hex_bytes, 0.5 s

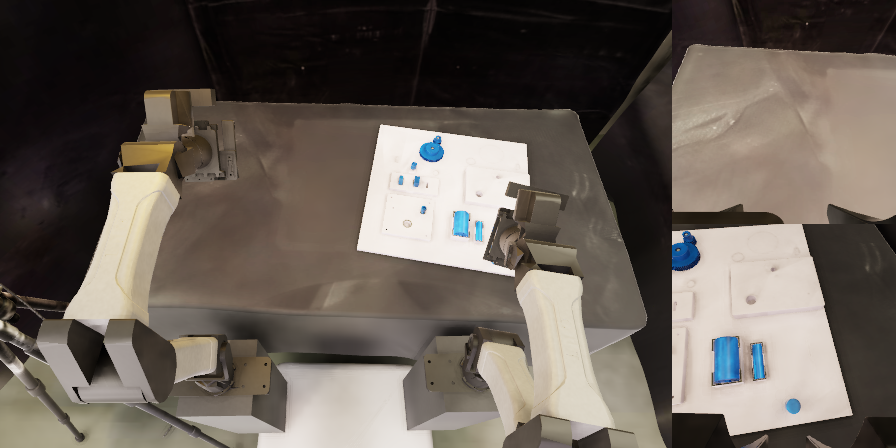R 318 724 350, 25 76 60, 94 -3 -35, 32. L -241 609 476, -1 69 72, 100 0 2, 73. Camera 821, -1 86 51, 100 1 0

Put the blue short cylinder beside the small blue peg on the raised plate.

70F89E8787F27FA803907800800800800800800030
